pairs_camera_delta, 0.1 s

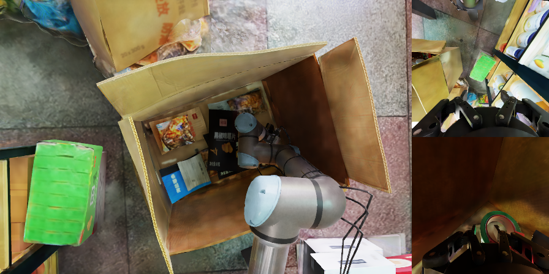R 281 29 1315, 46 27 85, -47 88 -2, 50. L -375 422 512, -25 -43 87, -93 36 -9, 87. Camera 1352, 8 2 -100

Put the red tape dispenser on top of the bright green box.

R: position x=+4 y=+1 z=+4 rotation rx=+0.1 ry=+0.0 rz=+0.0 grip=-1
